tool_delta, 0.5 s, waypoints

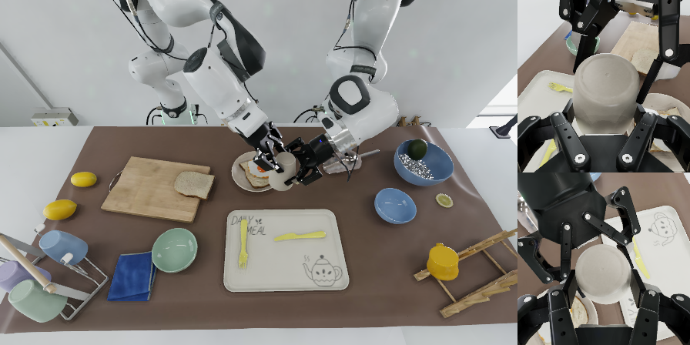R 73 546 436, 60 79 -14, -23 0 -97, 62. L 78 595 431, -80 56 -24, -28 0 96, 75. Camera 795, 1 81 59, 100 -1 0

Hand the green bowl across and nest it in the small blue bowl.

R480514436497498510521 L500502498500500500460
